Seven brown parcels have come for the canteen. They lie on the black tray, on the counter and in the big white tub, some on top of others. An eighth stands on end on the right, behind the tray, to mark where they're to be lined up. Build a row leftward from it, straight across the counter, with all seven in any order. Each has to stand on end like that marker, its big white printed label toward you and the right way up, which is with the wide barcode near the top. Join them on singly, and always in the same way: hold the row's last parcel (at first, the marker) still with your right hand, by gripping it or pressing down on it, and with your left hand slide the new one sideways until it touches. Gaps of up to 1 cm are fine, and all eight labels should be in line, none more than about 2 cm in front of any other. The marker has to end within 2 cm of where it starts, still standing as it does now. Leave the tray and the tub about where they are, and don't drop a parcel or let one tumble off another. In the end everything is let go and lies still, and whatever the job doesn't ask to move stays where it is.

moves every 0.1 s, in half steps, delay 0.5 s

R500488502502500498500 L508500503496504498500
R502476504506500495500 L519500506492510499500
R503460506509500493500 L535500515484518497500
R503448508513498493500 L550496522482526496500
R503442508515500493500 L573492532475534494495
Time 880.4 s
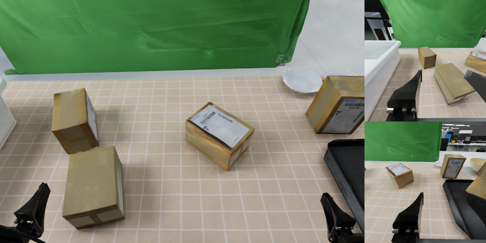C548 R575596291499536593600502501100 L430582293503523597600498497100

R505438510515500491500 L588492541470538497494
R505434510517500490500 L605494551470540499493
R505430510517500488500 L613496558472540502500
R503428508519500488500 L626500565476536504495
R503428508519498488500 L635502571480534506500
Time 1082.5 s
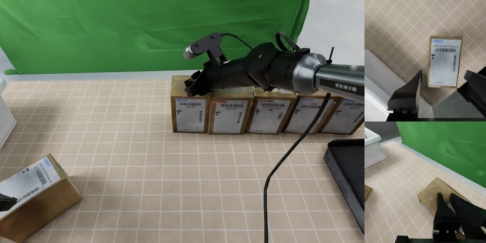C548 R503590364446563556575504567022 L418594300518595525571506430099

R498506496 L496510502493498509500
R500506498 L492500503
R500504498 L494498503
R500504498 L494498503
L494498503
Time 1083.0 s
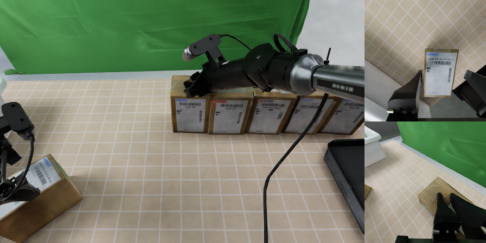C548 R503590364446563556574504567022 L426597304513598513570501428099

L494500503
L496500500
hold
hold
hold
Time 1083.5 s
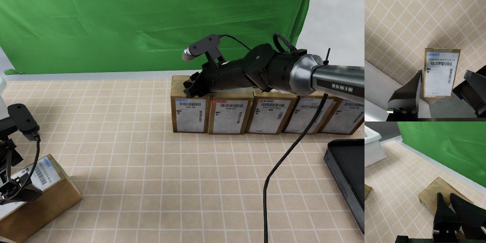C548 R503590364446563556574504567022 L426598304511599511570501429099

L500508502496500504500
L502516502493500509500
L505526506489502511500
L507530507487502513500
L507534507487502515500
L505536508487502517500
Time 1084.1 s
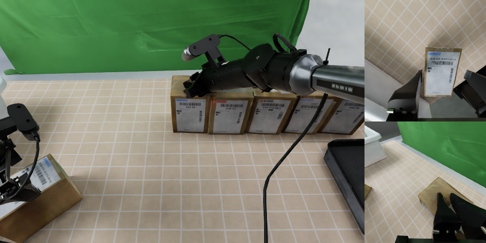C548 R503590364446563556574504567022 L425598304509599511570501429099

L501546506484500523500
L499556506478500528500
L496556504478500528500
L496552504482500526500
L498530504489500517463
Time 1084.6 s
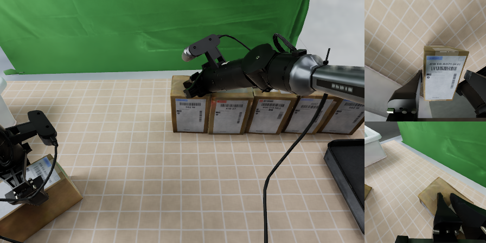C548 R503590364446563556574504567022 L427604304501600501569500427099

L498514504497500508463
L498504504500500502477
L498502502502500500481
L498502502502500500481
L498502502500500500481
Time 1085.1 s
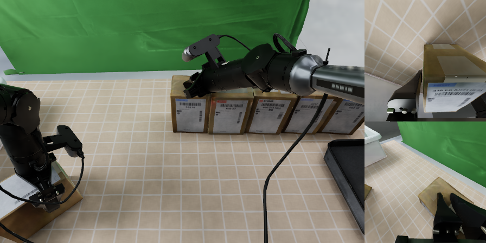C548 R503590364446563556574504567022 L427616305484598486568501427092

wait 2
L500488502502500500490
L500472502
L512454519520498494490
L523436532535496487490
L550418564558488473490
L572408594575482459490
L591410619584474449490
L599416628583468441490
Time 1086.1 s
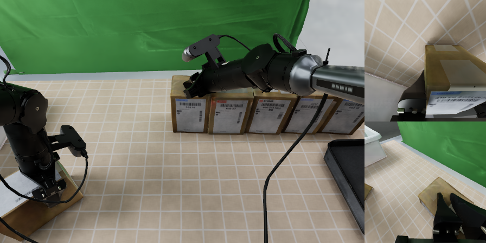C548 R503591364446563556574504567022 L427615306482598487568503427082

L604432636579462435490
L606444637577458433490
L600466634571456438490
L594482630567452442490
L581496620564452454490
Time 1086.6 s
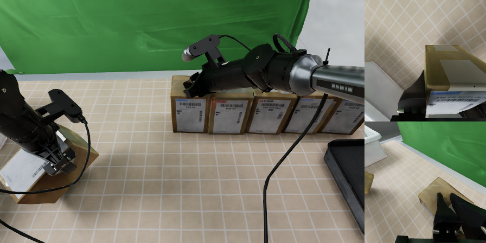C548 R503591364446563556574504567022 L437600322502596527577516439082

L570500610565450462490
L552504592564452478490
L541506579565454488490
L529502554554466495490
L517496537542478498490
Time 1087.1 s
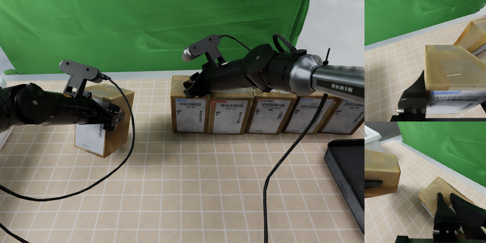C548 R503591364446563556574504567022 L457592349521566572595503469082

L506482520528488498490
L501476512518494496490
L499476506510496497490
L501474506508498497490
L503474506508498497490
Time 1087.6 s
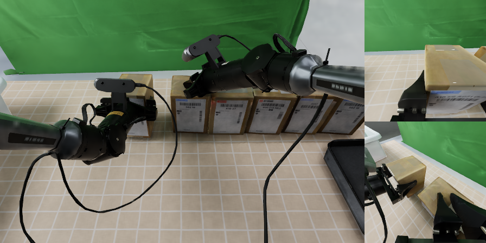C548 R503591364446563556574504567022 L468599364505532594600500495082

L501476506508498497490
L500478504506498499490
L500484502
L500488500
L498490500
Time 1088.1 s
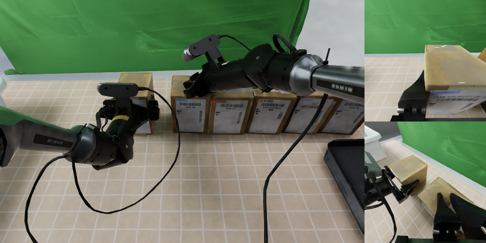C548 R503591364446563556574504567022 L468599365501526597600500499082

L498494500
hold
hold
hold
L500510500
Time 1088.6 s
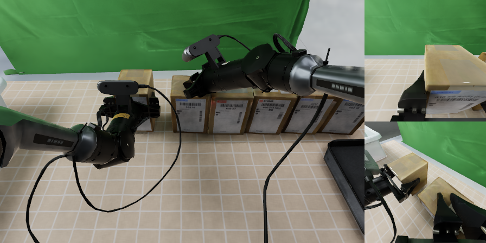C548 R503591364446563556574504567022 L469597366501524597600499499082

L500520500
L500530500
L502542498
L504536498498502500505
L504526498
L504518496
L504516496
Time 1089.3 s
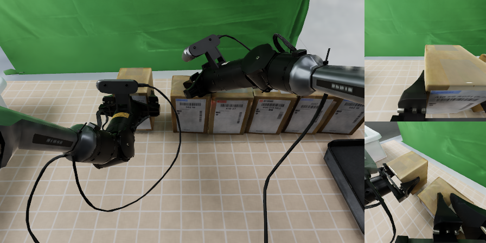C548 R503591364446563556574504567022 L468596366500522598600499500082

L502518496
L502520496496502502519
L501518494496502502519
L500510482496502500511
L499508468
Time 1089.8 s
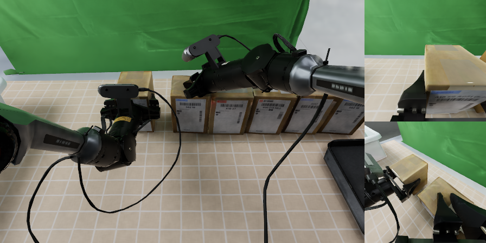C548 R503591364446563556574504567022 L468599366500521598600498500082

L499494440
L497474420
L492470410
L488476411
L480474425492490481500
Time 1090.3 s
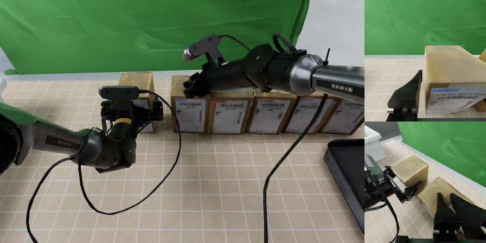C548 R503591364446563556574504567022 L468600365501522598600499499099

L473470440487484465500
L465468463477476438500
L464476479469472418500
L465486495462470407496
L466490507461468403500
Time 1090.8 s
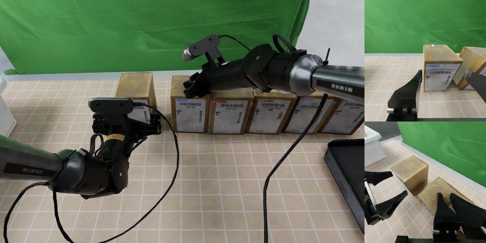C548 R503591364446563556574504567022 L469594350503522598600497498099

L468502521460468403495
L468512529458468405500
L469524537454470406500
L474530542454472404500
L480544550454478406500
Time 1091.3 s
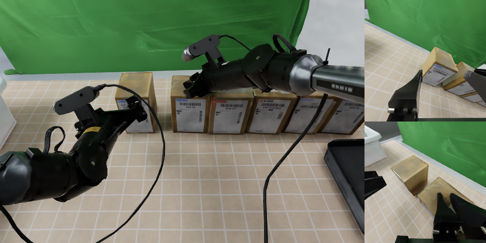C548 R503591364446563556574504567022 L459587345498535594587454519097

L489560555454484406500
L501574556457494415500
L513578557461502423500
L524564548473508444500
L533548537483508463500
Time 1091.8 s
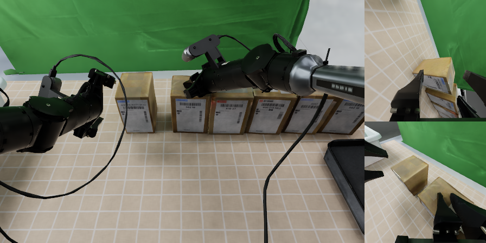C548 R503591364446563556574504567022 L448591353506559581534423553094

L528522520492506479500
L523506510497506486500
L518496502499506490500
L516494501499504492500
L516496499499504492500
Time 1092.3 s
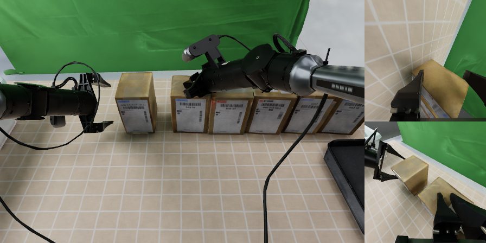C548 R503591364446563556574504567022 L445609364531570564494434575094

L514496499499504492500
L512496499499504494500
L508498501
L504498502
hold
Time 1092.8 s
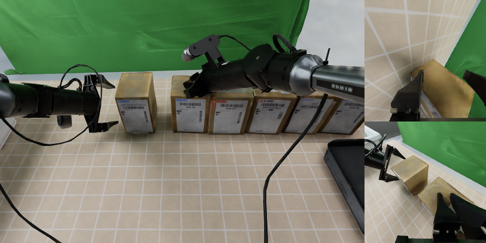C548 R503591364446563556574504567022 L447612366535570563491436576094

hold
hold
L510500503502502500500
L522500504504504500500
L536500503504508500500
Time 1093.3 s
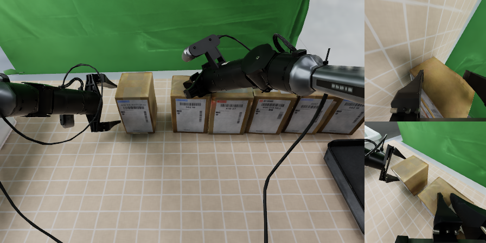C548 R503591364446563556574504567022 L448611366538569562491436577094

L550500500504512500500
L556500497502514500500
L560498493502514500500
L560498493502514500500
L557500491502514500500
L549500492502512500500
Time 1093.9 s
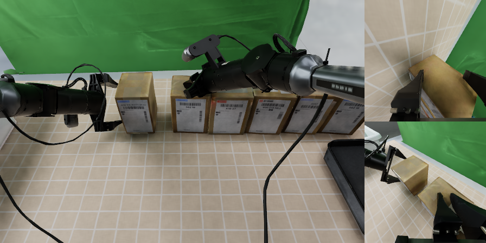C548 R503591364446563556574504567022 L452611366540568562492436576094

L541500492500510500500
L528500496500508500500
L516500497
L498500496500502500500
L488500497500498502500
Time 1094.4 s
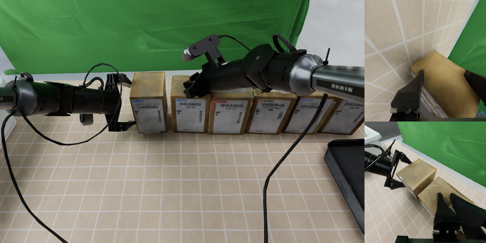C548 R503591364446563556574504567022 L463611366545567559498435576094

L476502496500496502500
L465502495498494502500
L469502495
L484498495
L493496493
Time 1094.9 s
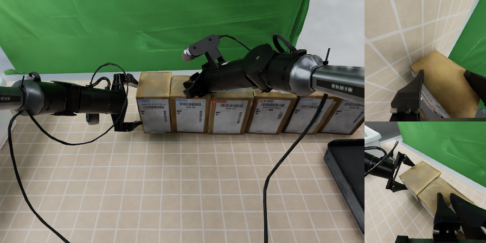C548 R503591364446563556574504567022 L466611366547567558500435576094

L495496492
L497498492
L497498492
L497498494
L498500496
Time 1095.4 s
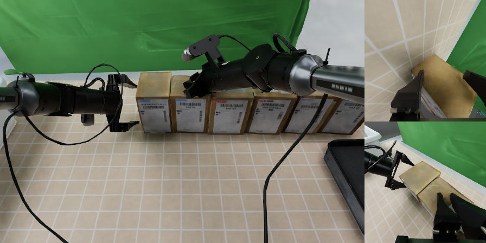C548 R503591364446563556574504567022 L463612366545567558497436576094

hold
hold
hold
hold
R500486500504502502500
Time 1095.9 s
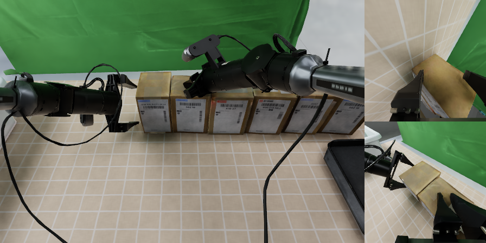C548 R503591364446563556574504567022 L462611365545568558498436576094

R500474502506502501500
R506458499508500501509
R510442499512500503509
R543428488517492488523
R577418481522486476519
R620418468528476453528
R649426459531472437520
R664440450527470423528
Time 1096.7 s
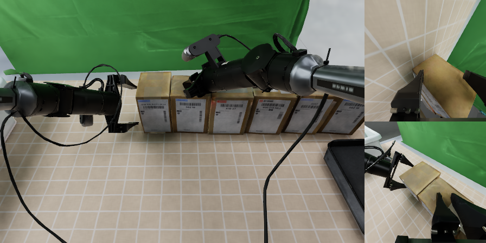C548 R503590364446563556574504567026 L462611365545568558498436576094

R670450445525470418519
R672460443519472414522
R672466441515474412514
R671468439508478411507
R673470439504482411500
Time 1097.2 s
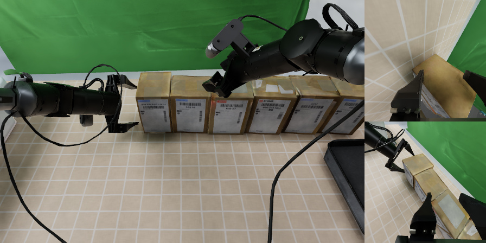C548 R520580356454570555560479577072 L462611365545568558498436576094

R675470437496486412500
R675468435493488414500
R673468433485492417500
R673468431481494419500
R670468427475498422500
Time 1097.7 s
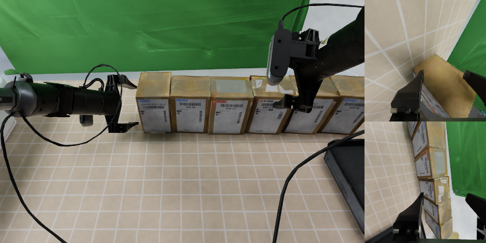C548 R550577344484583554522450584099 L462611365545568558498436576094

R670468423469500422500
R662474422466506431500
R654478422462510437500
R619482440472512456500
R586486454481510471500
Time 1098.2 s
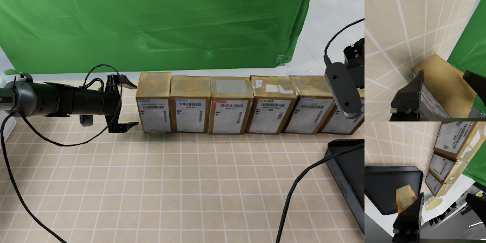C548 R588575329534584543482461590099 L462611365545568558498436576094

R550490476493506485500
R525492490497504492500
R514490499
R510490499
R510490499
